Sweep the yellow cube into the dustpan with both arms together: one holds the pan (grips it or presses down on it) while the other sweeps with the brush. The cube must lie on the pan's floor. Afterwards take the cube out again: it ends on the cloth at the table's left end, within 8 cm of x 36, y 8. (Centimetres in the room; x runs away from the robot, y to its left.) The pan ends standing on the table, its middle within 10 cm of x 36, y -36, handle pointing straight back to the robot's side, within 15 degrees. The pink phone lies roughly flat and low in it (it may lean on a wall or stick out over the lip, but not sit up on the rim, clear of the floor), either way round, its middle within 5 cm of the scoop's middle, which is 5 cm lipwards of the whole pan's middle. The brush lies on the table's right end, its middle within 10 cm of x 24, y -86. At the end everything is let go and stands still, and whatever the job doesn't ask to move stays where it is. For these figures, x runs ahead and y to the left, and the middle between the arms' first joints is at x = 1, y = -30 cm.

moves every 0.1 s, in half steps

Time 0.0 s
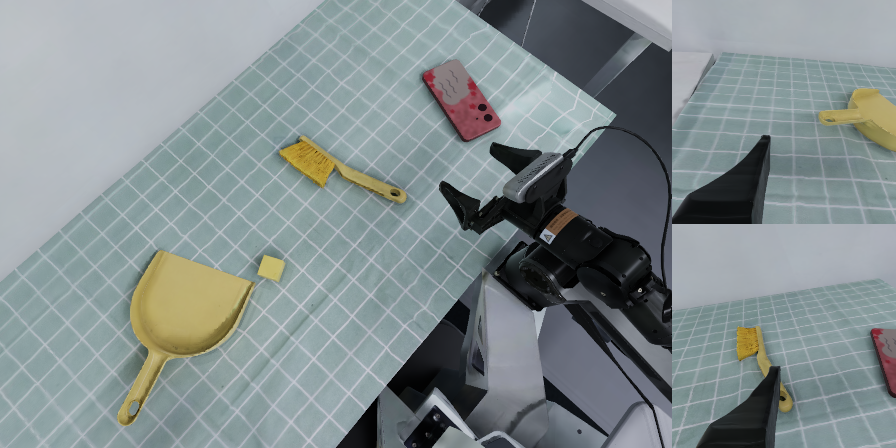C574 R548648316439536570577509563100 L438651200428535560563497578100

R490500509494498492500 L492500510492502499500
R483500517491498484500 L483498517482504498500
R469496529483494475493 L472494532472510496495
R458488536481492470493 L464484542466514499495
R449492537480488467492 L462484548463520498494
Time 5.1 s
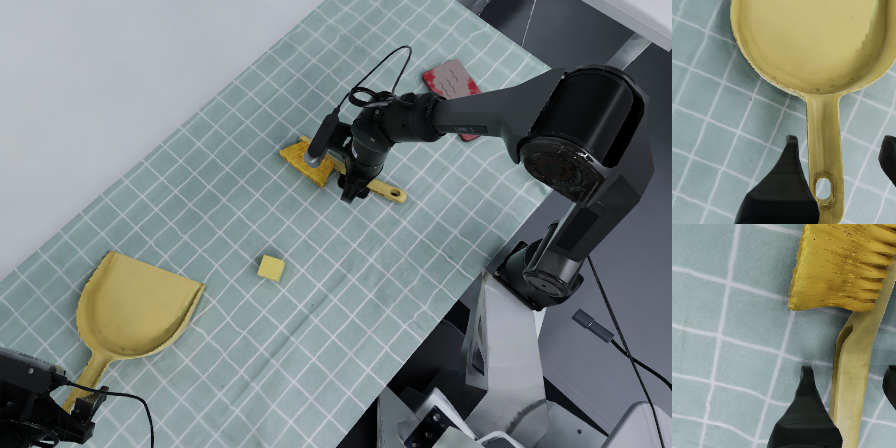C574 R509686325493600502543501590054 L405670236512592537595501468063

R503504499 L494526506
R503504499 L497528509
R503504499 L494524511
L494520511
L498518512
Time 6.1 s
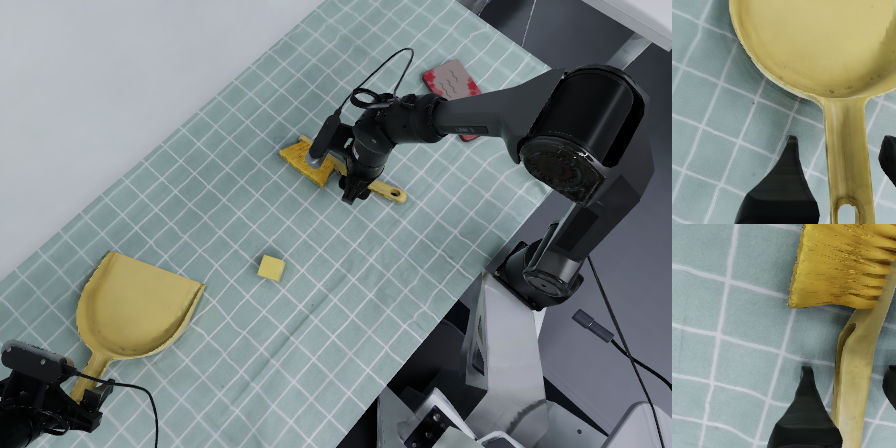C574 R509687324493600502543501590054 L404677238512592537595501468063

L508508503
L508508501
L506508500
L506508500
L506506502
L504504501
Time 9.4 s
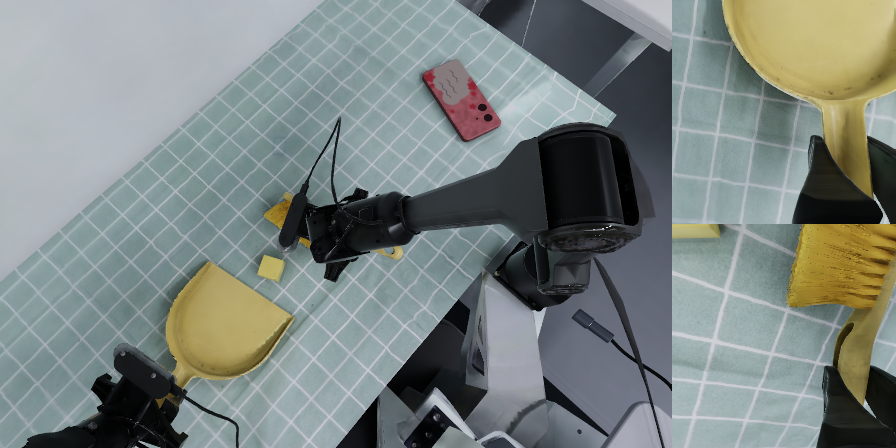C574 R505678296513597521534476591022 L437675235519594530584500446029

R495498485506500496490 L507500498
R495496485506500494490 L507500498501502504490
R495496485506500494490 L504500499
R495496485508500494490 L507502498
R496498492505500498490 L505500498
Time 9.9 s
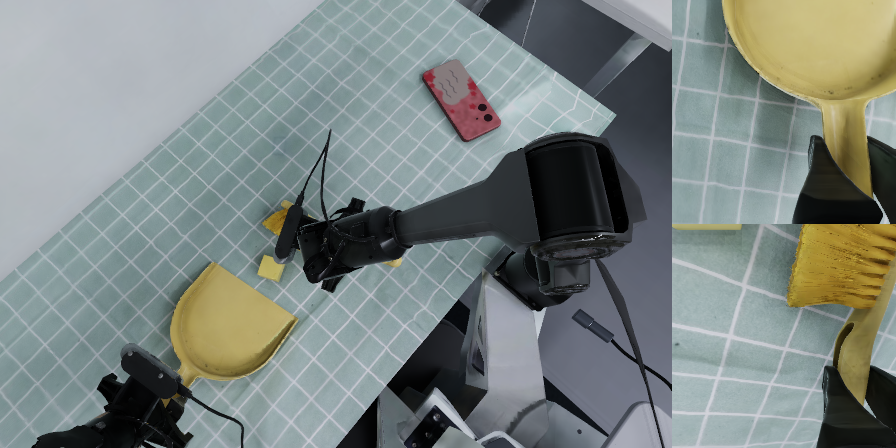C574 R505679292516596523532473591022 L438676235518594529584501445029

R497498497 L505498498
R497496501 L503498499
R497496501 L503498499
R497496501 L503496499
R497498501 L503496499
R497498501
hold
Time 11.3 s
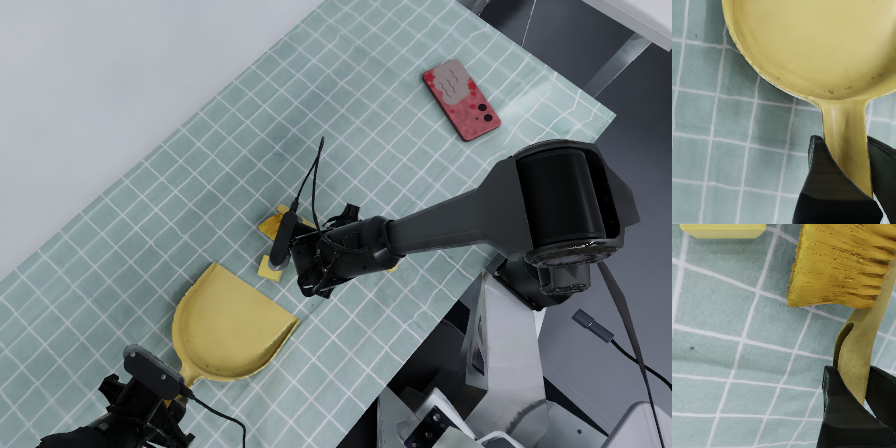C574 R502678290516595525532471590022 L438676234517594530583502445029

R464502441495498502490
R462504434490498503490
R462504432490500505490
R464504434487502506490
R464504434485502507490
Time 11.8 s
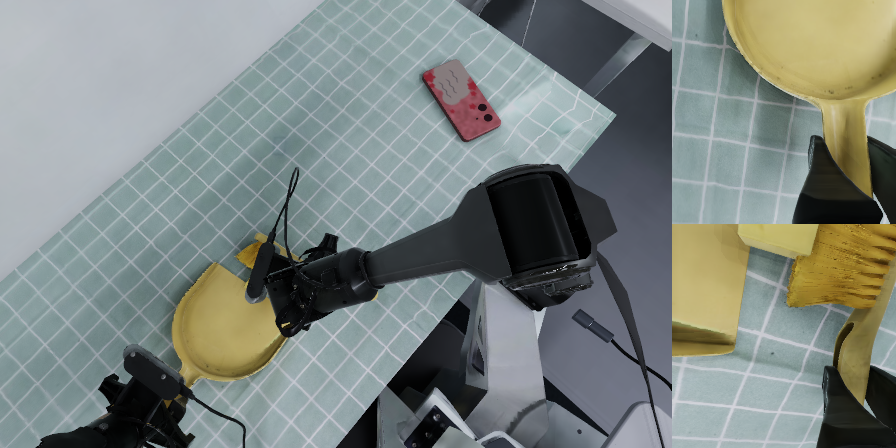C574 R494679277512597521531476592022 L438676234517594530583502445029

R463506436482502509490
R464506434482500510490
R462506438482500510490
R462506440483500511490
R474502459487500508490
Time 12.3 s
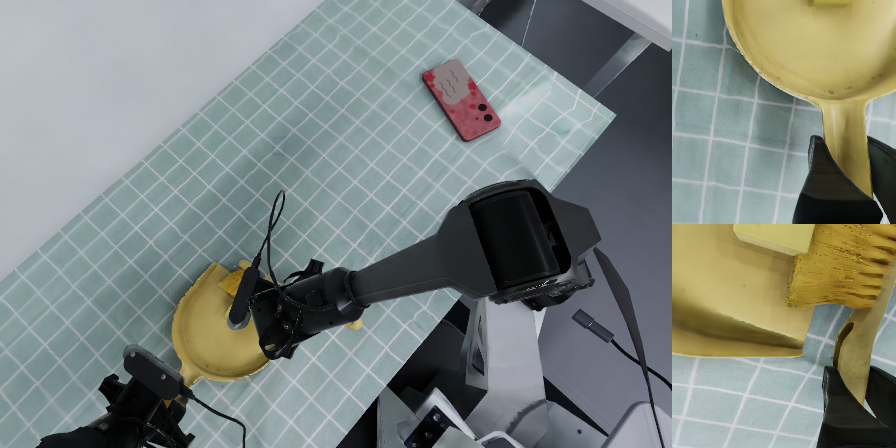C574 R487680266508599512532486594022 L438676234517594530583502445029

R485500478489500507490
R504494508494500504490
R517488529494500504490
R532480549496500505490
R540476563496500505490
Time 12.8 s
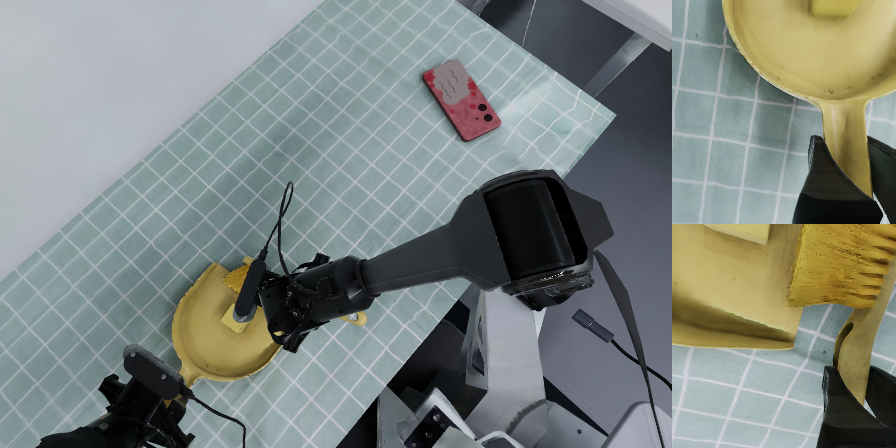C574 R490678270507599509533489594022 L438676234517594530583502445029

R543476564495500509490
R545478565494498511490
R548480563493498514490
R545482558493498514490
R530486540493498513490
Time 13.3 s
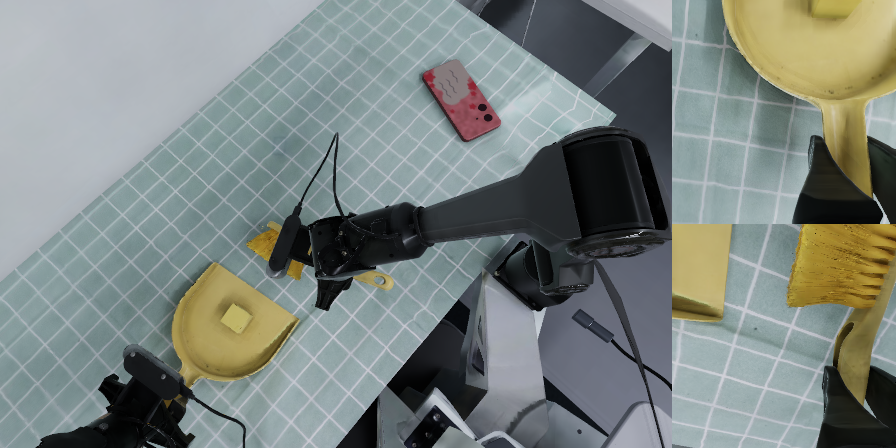C574 R501674283502600507534493594022 L438676234517594530583502445029

R522488533494498511490
R520490528494498511490
R522490529494498511490
R519490524495498509490
R511492517495498507490
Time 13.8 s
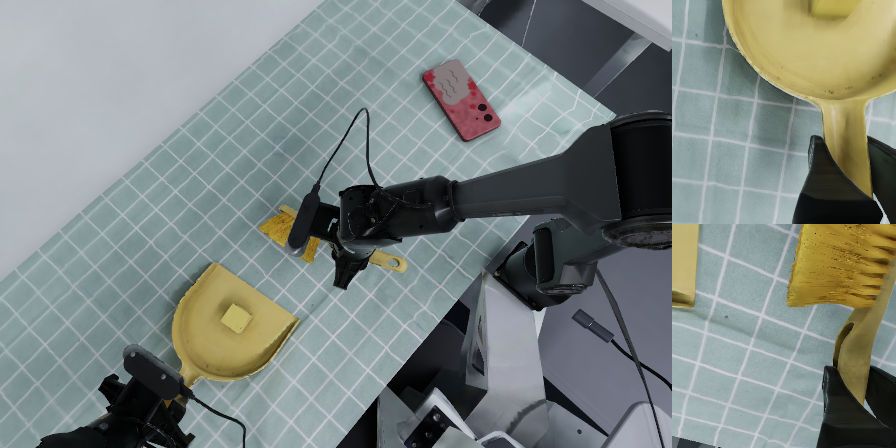C574 R506672289498600504533497594022 L438676234517594530583502445029

R508494513497498508490
R509494512497498508490
R508494513497500508490
R508494513497500508490
R508496513497500508490
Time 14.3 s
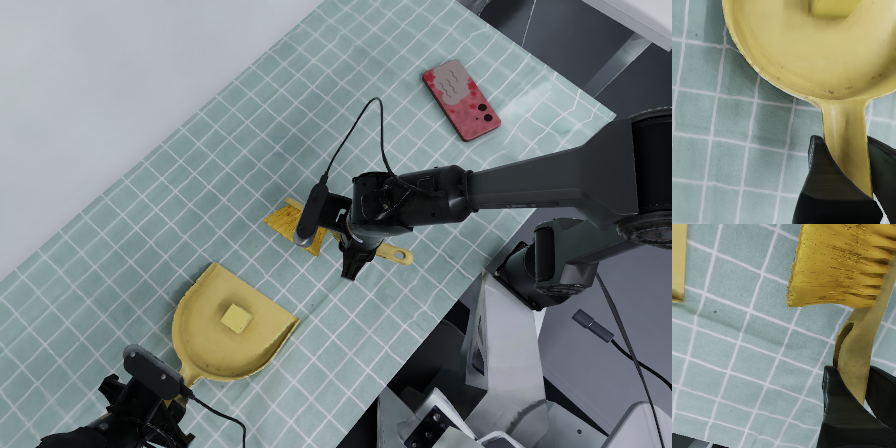C574 R508672292496600503533498594022 L438676234517594530583502445029

R507496511497498508490
R502496505498498506490
hold
hold
hold
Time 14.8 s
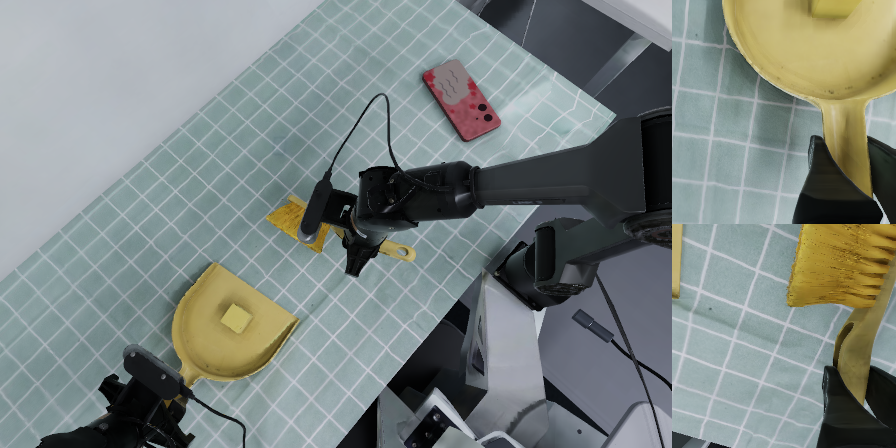C574 R509671293495600503532499595022 L438676234517594530583502445029

hold
hold
hold
hold
hold
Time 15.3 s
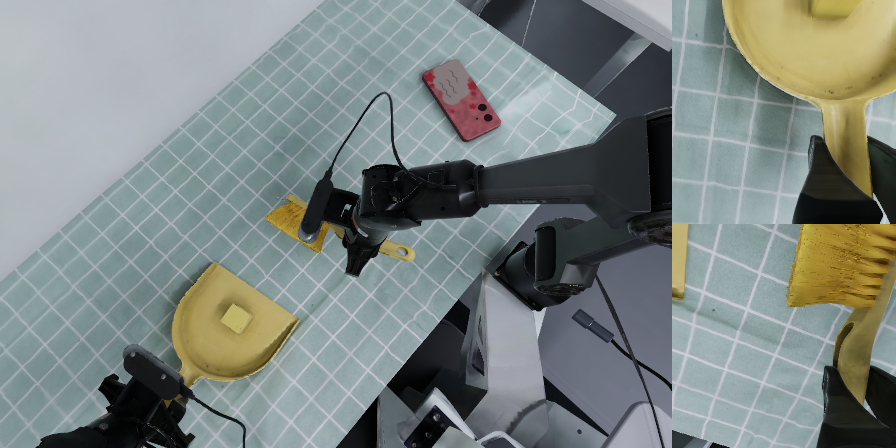C574 R508671292493600502532500595022 L438676234517594530583502445029

hold
R513502511500506500490 L503498503503498497490
R526502522498510499490 L505496504507494492490
R545504535498518499490 L511494510510488489490
R555504543498522499490 L520494515513482488490
R561506549500524500490 L531496521508474490490
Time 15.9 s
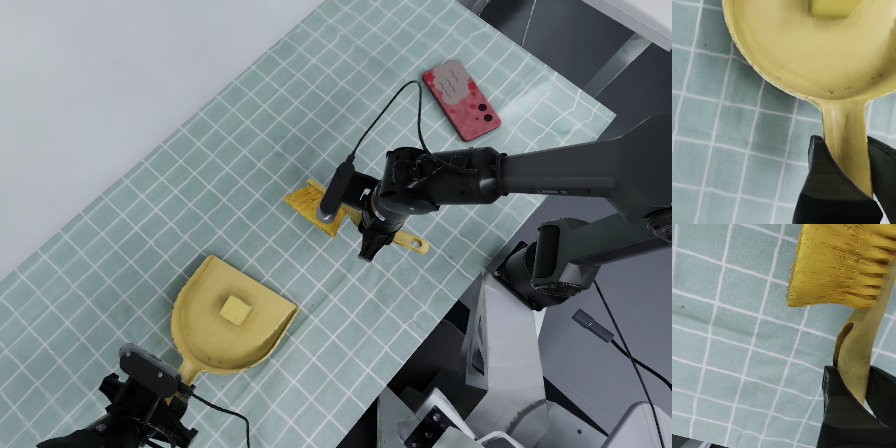C574 R516671299494600502542501591022 L440675237519592535587501450029

R564506552501524498490 L534500529503470492490
R564506552501524498490 L539502535498466495490
R567504551500524500490 L540502537496464499490
R567504551500524500490 L540502537496462499490
R567506551500524500490 L538502537494462500490
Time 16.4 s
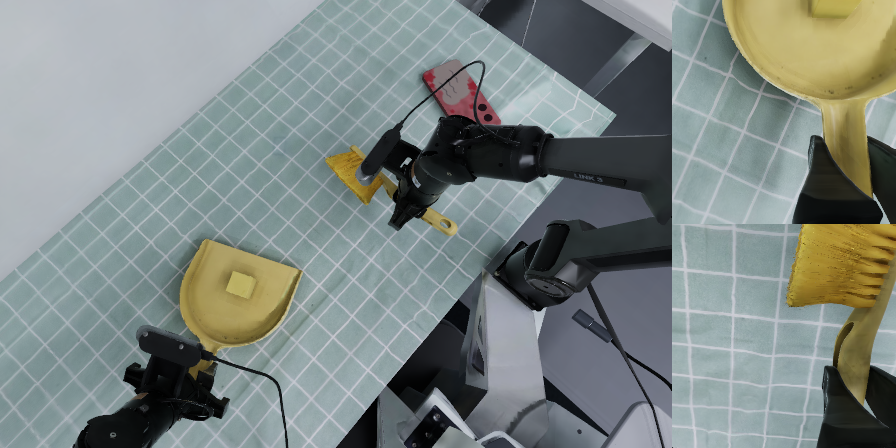C574 R529672309494600503557500582022 L447675243514592538595499468029

R565506550500524500490 L537504534496462501490
R565506550500524500490 L536502536496464501490
R565504550500524500490 L533500539497464501490
R566504553501524498490 L534498543499464502490
R567504551499524497490 L532498547501464503490
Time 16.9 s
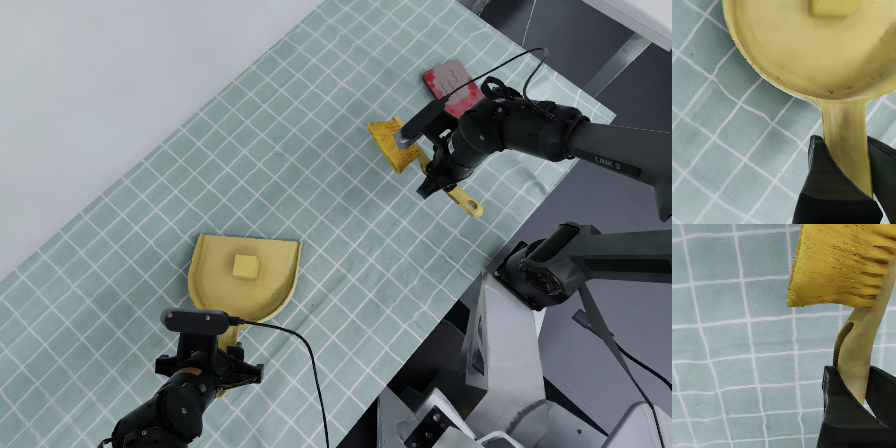C574 R545673321495600505573500568022 L457675250503594535600499494029

R567506551498524499490 L532500547501464503490
R566506548498524499490 L532500549503464503490
R565508550498522499490 L532500549503464503490
R565508550498522499490 L533498550506464502490
R564506554500524500490 L533498550506464502490
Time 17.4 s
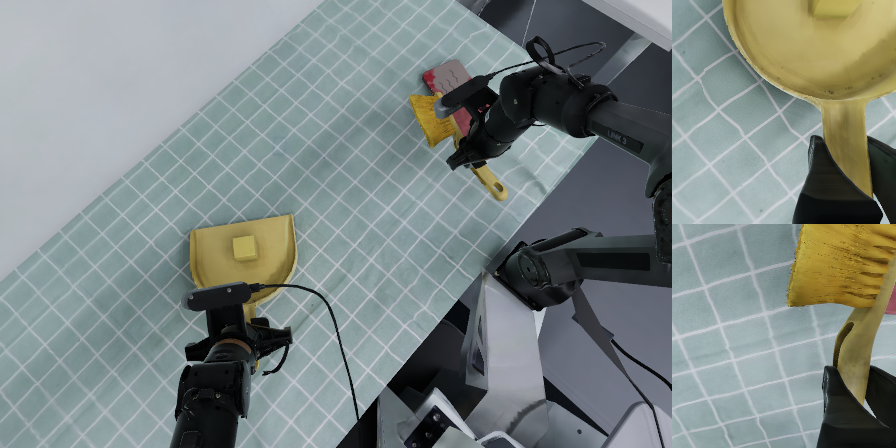C574 R559674331496600505585501553022 L465675258492594534598501519029

R562504558500524500490 L534500548504464501490
R564504558500524500490 L535500544504464501490
R564504558500524500490 L536502542503466503490
R564506558500524500490 L536502542503466503490
R564506558502524501490 L536502542504466501490
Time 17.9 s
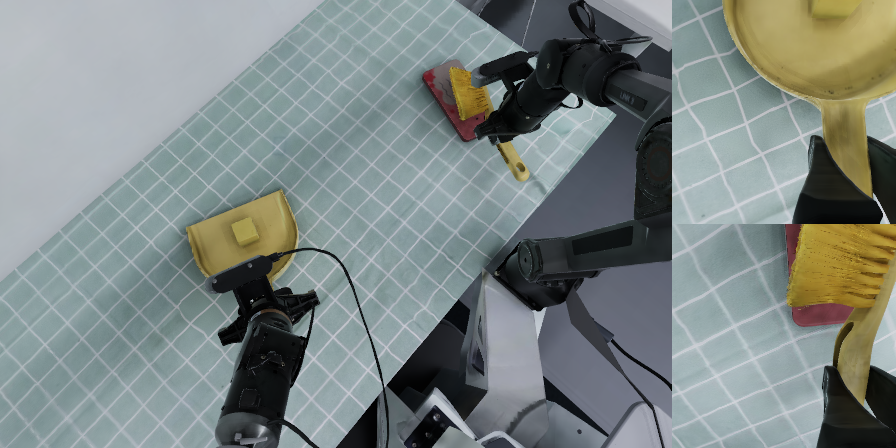C574 R572675341497600505592501539022 L472675266483593533592502540029

R565506557502524501490 L536500542506466502490
R565508557500524500490 L537500540506466502490
R563512556500524500490 L535500540505466504490
R542510538499516502490 L522502527503478503490
R536518532499514502490 L517504523503482503490
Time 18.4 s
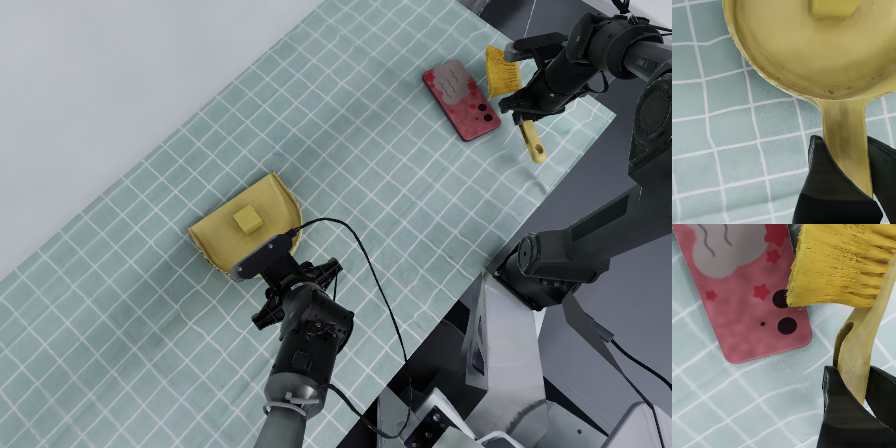C574 R585677352498600506598501522022 L481675274474591532580501561029

R532524530499512502490 L514504520501484503490
R531526532500512500490 L516504520501482503490
R521516524502508501490 L510504514501488503490
R515518518502506501490 L507506511499492502490
R512520515 L505508510498494499490
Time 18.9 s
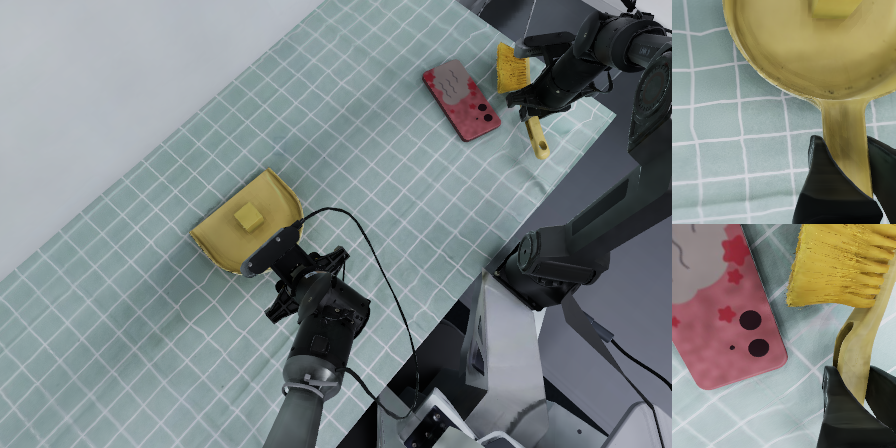C574 R590681356498600507599501515022 L483676277471591531574501567029

R511522517500504500490 L504508512498494499490
R510520514 L507508511498494499490
R508516513 L506508506498494499490
R507516511 L504510506496496499490
R503518510 L504510506497496497490
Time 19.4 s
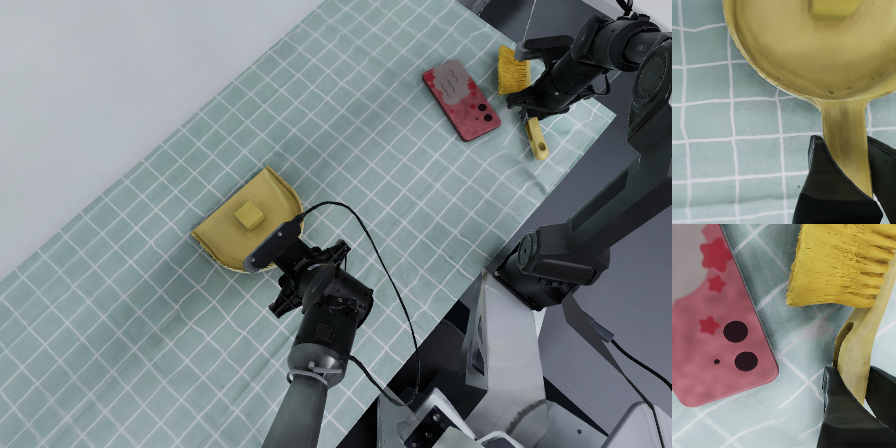C574 R591684357498600507599501514022 L484677279471591529571500570029

R502520507 L506510506495496496490
R500516506 L502508505
R499512502500502500520 L499506502497498501534
R500508500497502501520 L496506501497500501534
R499508497497502501516 L496506501497500501527
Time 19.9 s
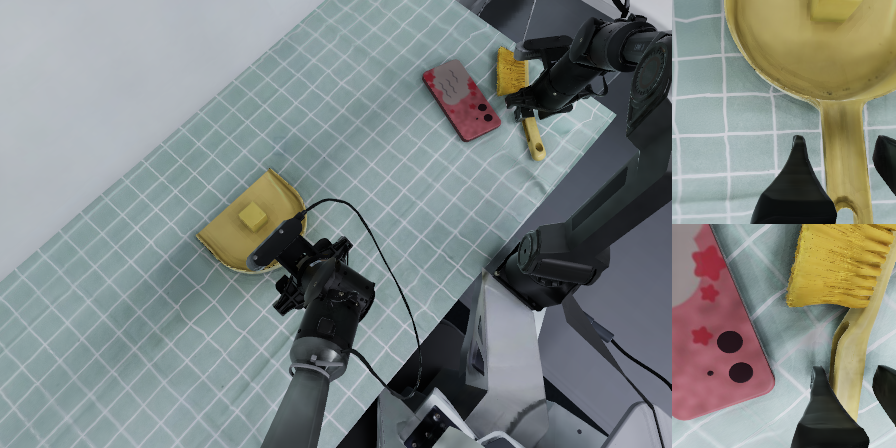C574 R592686358498600508599501514040 L485677280472592528570500571057

R499508497 L496504501497500501508
R499508497 L496506501
R499506497 L494506498
L497506497
L499504497
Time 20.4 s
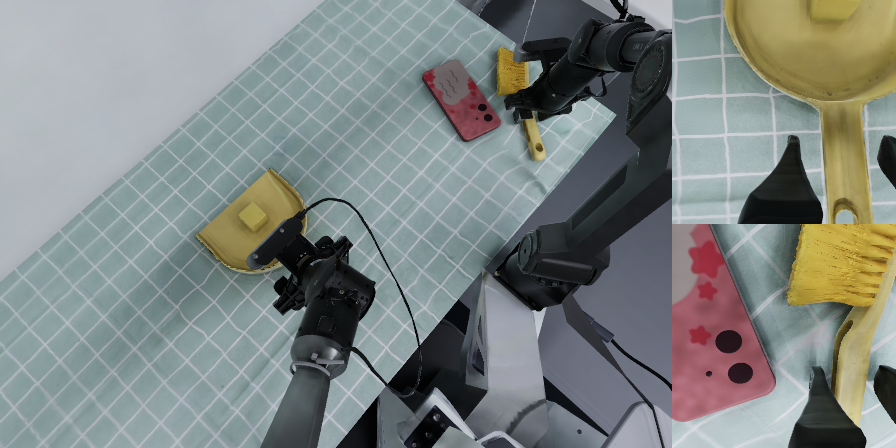C574 R592687358498600507599501514041 L485678280472592527570500571061

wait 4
R499482502 L497482501
R497468501 L497464501
R486454504502496501507 L487454512
R474446508502492501507 L476448526
R455456514504484499515 L460460543503498499500
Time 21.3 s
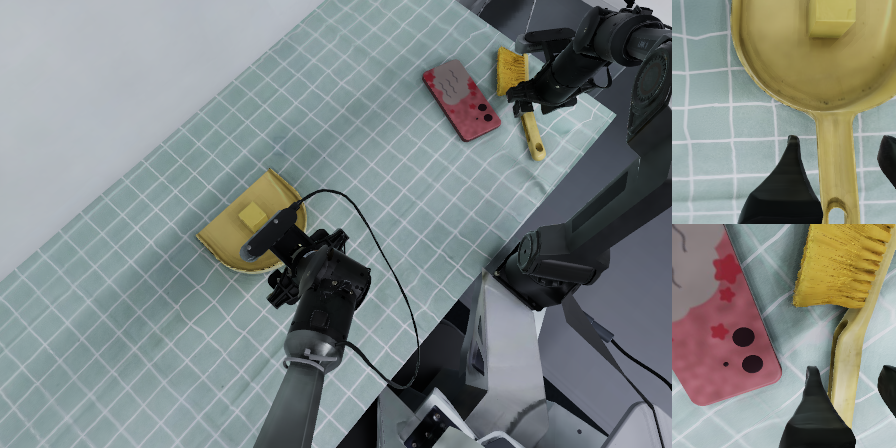C574 R589681359497600507599502515050 L483672283472592526570501571061

R438468519506478500512 L449476554
R430478520506476502517 L443492559498498499500
R428480524508476503512 L443502559496498499500
R428480524508476503518 L444504557
R433482521508476501513 L450502552498498499500
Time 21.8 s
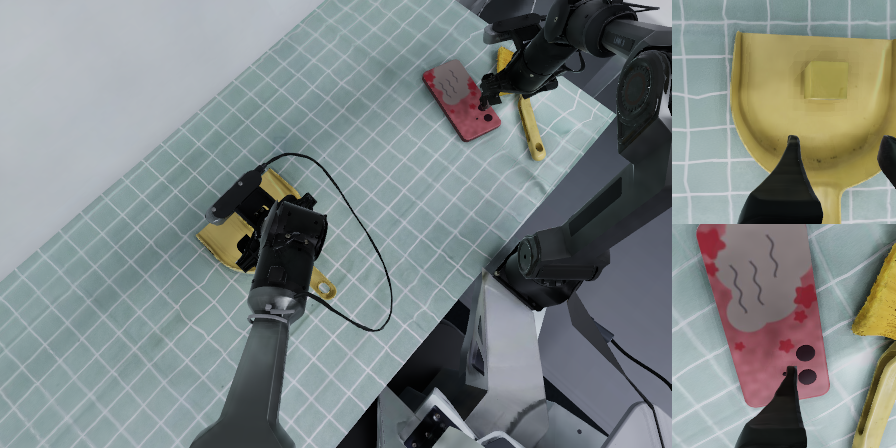C574 R576678363494599510595502530078 L471671295472593524568501573061

R450484516506480500506 L463500538
R457486515506482500512 L475500529
R459486513506484500512 L484498522
R462488512504486499506 L487498519
R467488510504486501500 L488498515501498498500
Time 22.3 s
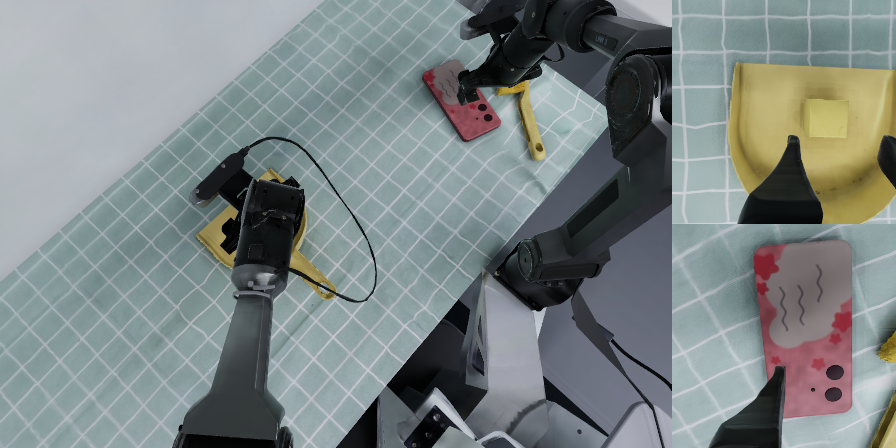C574 R567676365493599512592502540092 L466672301472593523568502573061

R477492507502490501500 L492498512
R479494505502490501507 L495498507
R480496503503492499507 L498496506
R479496505503490499500 L499496504
R479496505503490499500 L499496502
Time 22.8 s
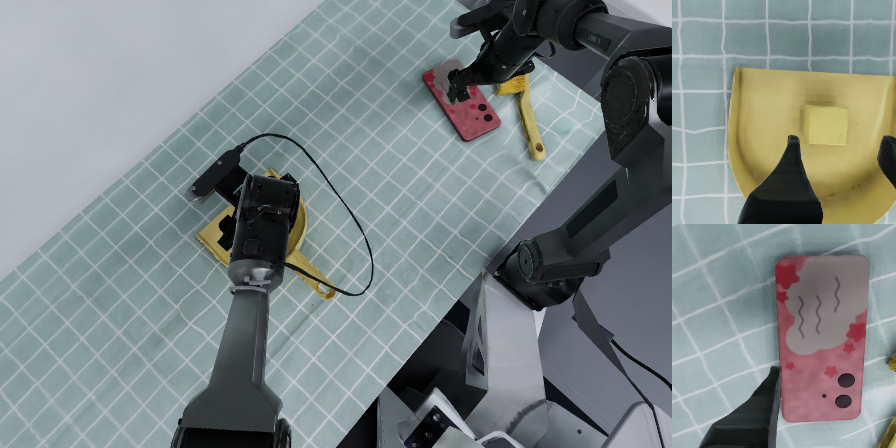C574 R563675366492599513590502544098 L465672302472593523567502574061

R483496507503492499500 L499496502
R488496504502494501500 L501496503
R492498504 L501496503
R495498502
R497498503
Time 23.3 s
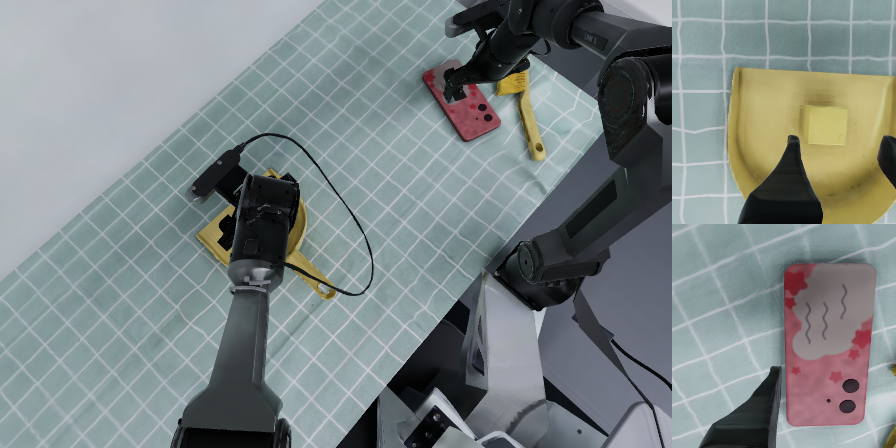C574 R561675367491599513589502545098 L465672302472593523567502574061

R497498503
R497498501
hold
hold
hold
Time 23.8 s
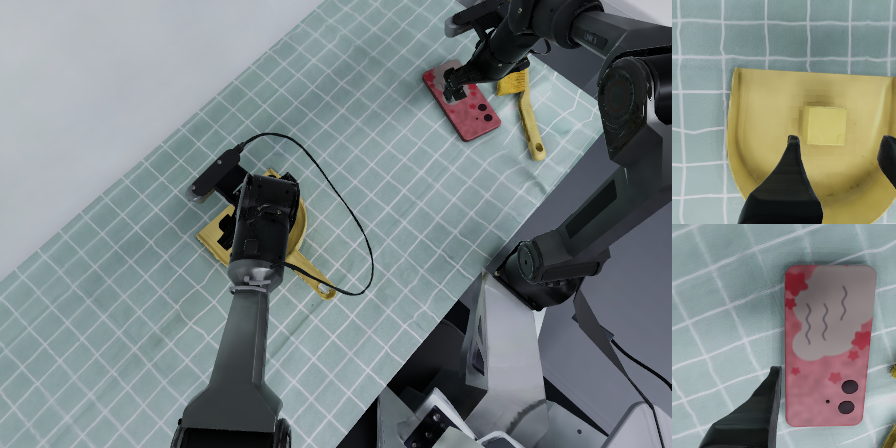C574 R561674367491599513589502546098 L465672302472593523567501574061

R496512499 L497514503500502500500
R494526500 L494528506498504499500
R493538502 L493542508496506499500
R496544501 L492548510499506497500
R498540499 L493544513
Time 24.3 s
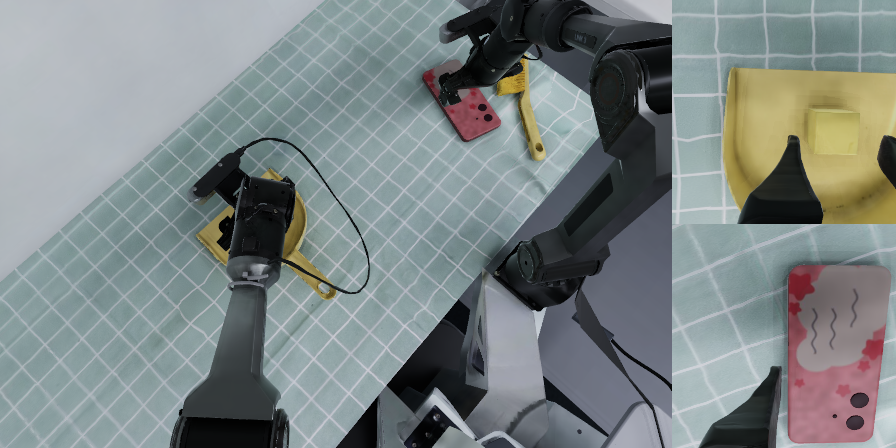C574 R560679368491599513588502547098 L464677302474594522569502572061

R498534499501502498500 L495534513
R498524499 L495530507499504497500
R501522498 L497528503
R503520499 L499526504
R503522499 L497522508
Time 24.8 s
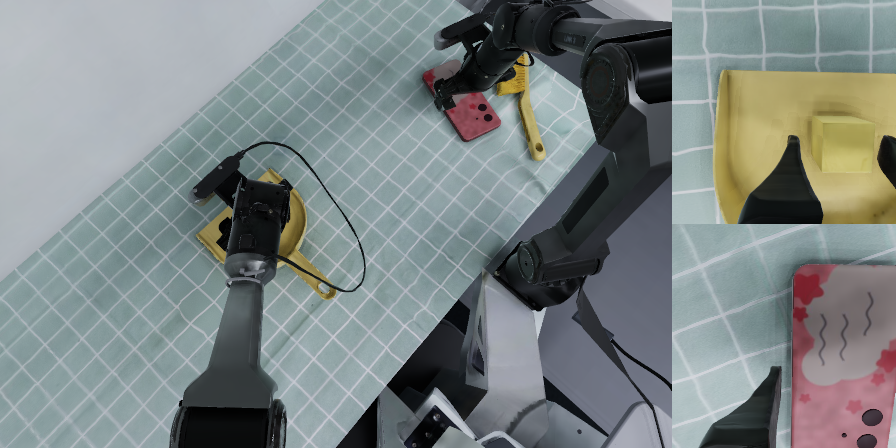C574 R559684368491599514588501547098 L463682303475595521570502572061

R503522499 L499520510
R503522499 L499520510503504499500
R503516497 L499514508
R502512494 L499508508
R502508494 L501506504
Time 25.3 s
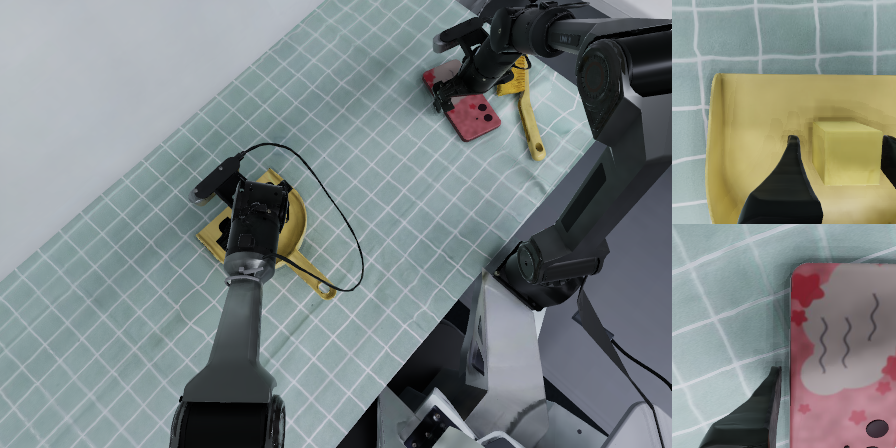C574 R559686369492599514588501547098 L462684304476595522571502571061

R502506494 L501506504
R502506494 L501506504
R502506494 L501506503
R503504497 L501506503
L500504500
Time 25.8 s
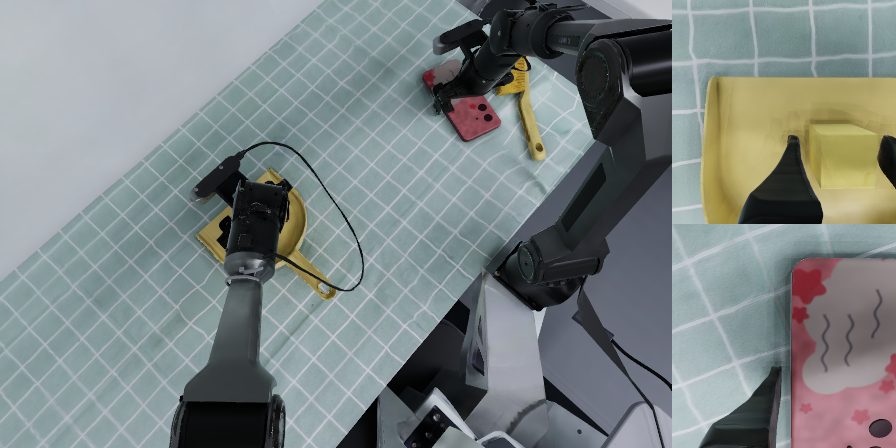C574 R559687368492599514588501547098 L462684305476594523571501570061

L501506498
L499504497
L499504497
L499502497
L501502498
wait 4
R500500500500500500460 L500500500500500500460
R500500500500500500460 L500500500500500500460
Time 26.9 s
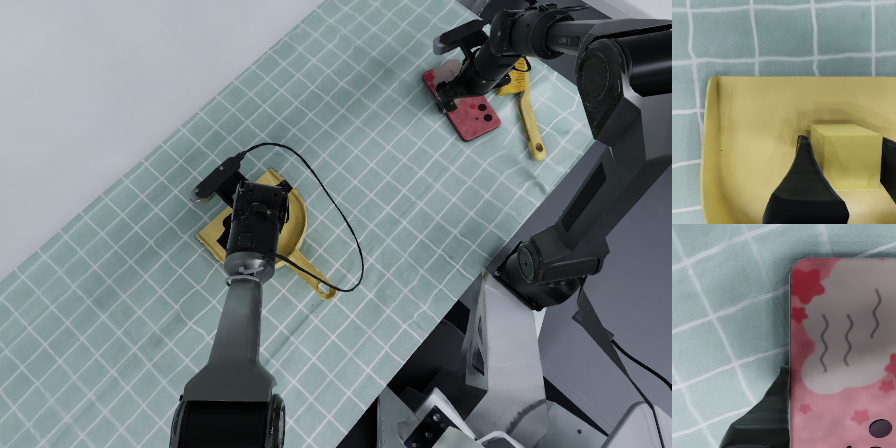C574 R559687368492599514589501546085 L462685304476594523571501570038

R500500500500500500460 L500500500500500500473
R500500500500500500460 L500500500500500500492
R500500500500500500460 L500500500500500500492
L500500500500500500492
R500480500 L500476500
R500458500 L501452498
R499440497 L499430497502500501490
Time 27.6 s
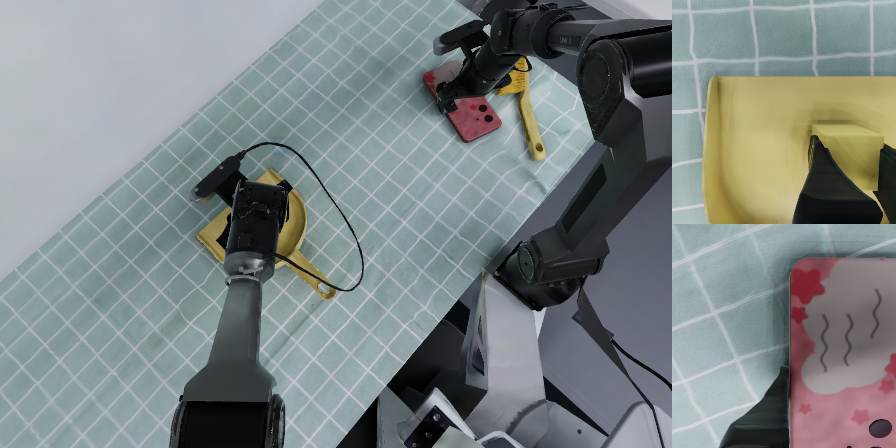C574 R560685367492599512589502546086 L462683304476595522571502570028

R499422504 L498412499
R499436510 L499428504
R499456515506500502490 L499452502
R500474513506500502490 L500474500
R500478513 L499480502
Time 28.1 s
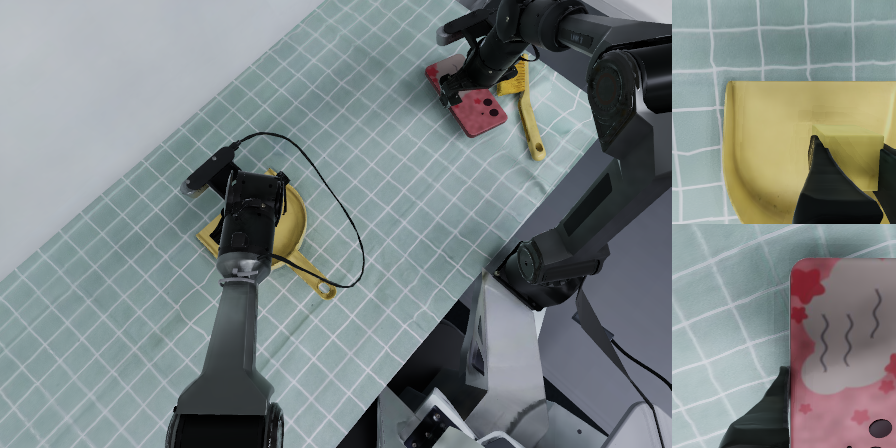C574 R559679366492599510589502546086 L462676304476594523571501570028

R500478513506502500490 L499480502
R500478513506502500490 L499480502
R500482511 L499482502
R499488508 L499486502
R501494504 L499492502
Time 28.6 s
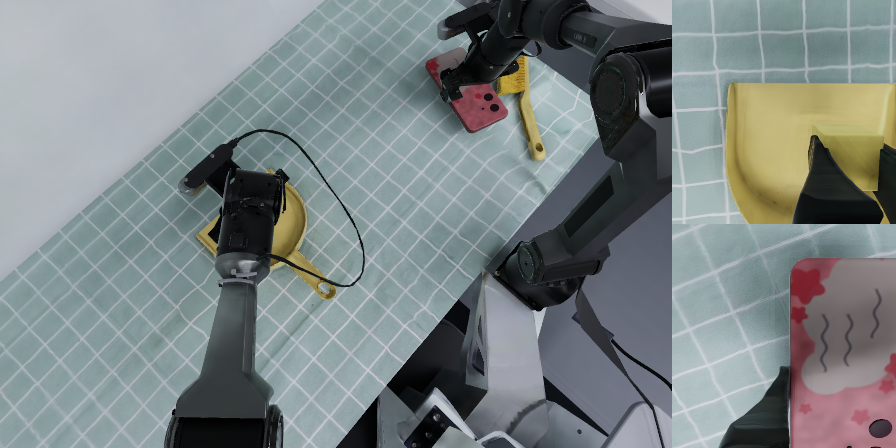C574 R559677368492599513589501546086 L462673304476594523571501570028

hold
hold
hold
R488500492500498500490 L491500488
R472498484 L485498478
R451498470499494502490 L473500463
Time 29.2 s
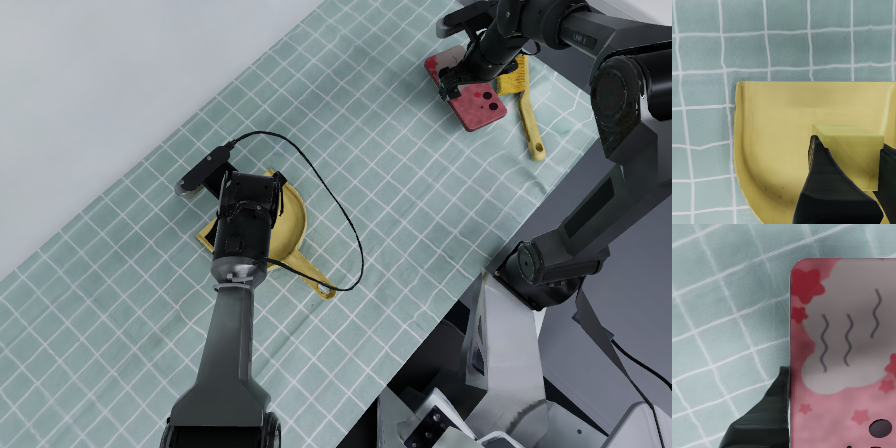C574 R557675367492599514589501546086 L461672302476594523571501570028

R434500458497492501490 L463502453
R428502452497492501490 L460504450
R428502452498494499490 L459504448
R429502450498494499490 L461506448
R428502452500494500490 L462508446
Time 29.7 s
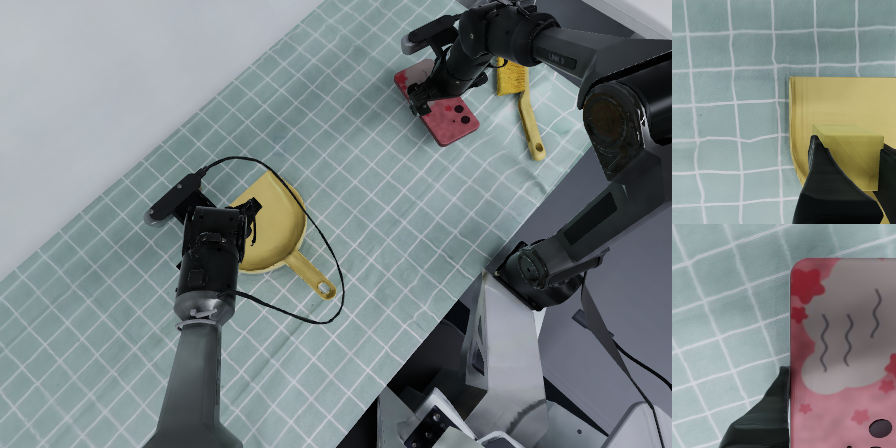C574 R542674358491599513586501551086 L452671291476594523571501571028

R428502452500492500490 L462510446
R430502452500492500490 L462512446
R430502452499494502490 L460514446
R430502452497494501490 L460516446
R429502450498494499490 L460516446499502502490
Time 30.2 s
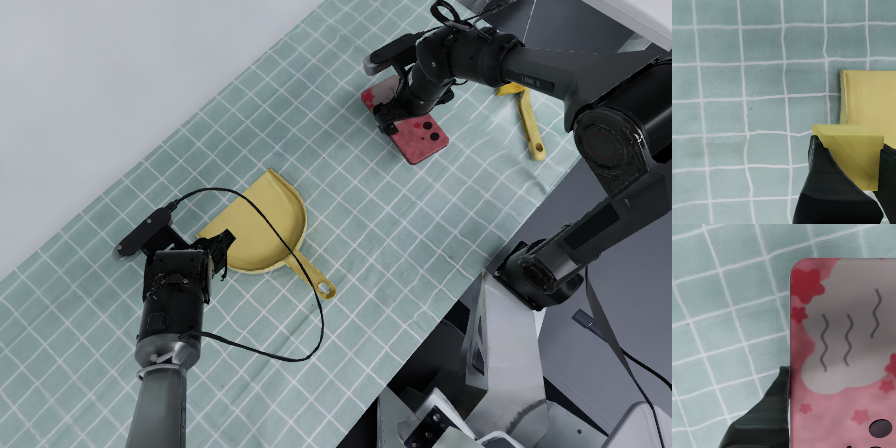C574 R528674349490599512583502555086 L443671279476594523571501571028

R428500452498492499490 L462514446
R429498454498492499490 L462514446
R429498456498492499490 L462514444
R429502454498494499490 L460514444
R430504452499494497490 L462514444
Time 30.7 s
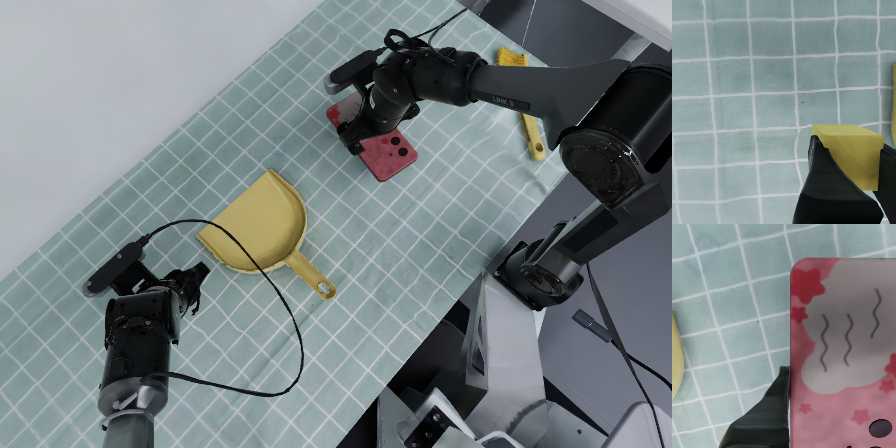C574 R512672340488599512580502559086 L434672267475594523571502570028

R430506452499494497490 L462514444
R431506455499492497490 L462514444
R431506455499492497490 L462514444498500499490
R431506455499492497490 L462514444
R429508454497492497490 L462514444
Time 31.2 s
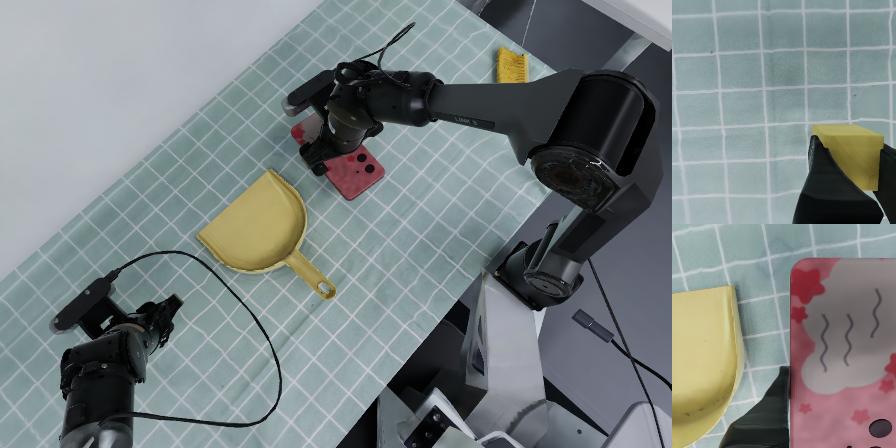C574 R497671331488599512577502563086 L426673255476594522571502571028

R429510454497492497490 L463514443
R431512455499492497490 L463514443
R432512453499492497490 L463514443
R432510453499492497490 L462514444
R431510455499492497490 L462514444
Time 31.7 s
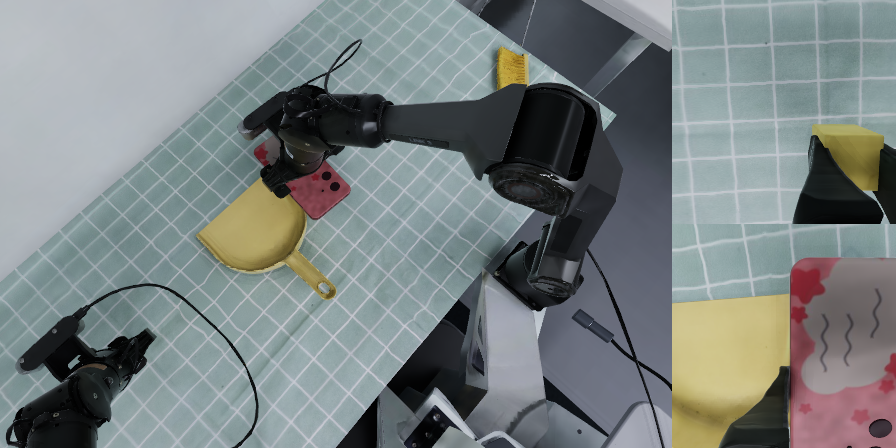C574 R482671322487599510574503567086 L417674244476595522571501571028

R431510455499492497490 L462514444
R431512455501492496490 L462514444499502502490
R432512453501492496490 L463512443
R434510453499492496490 L463512443
R437516457499494497490 L462516444
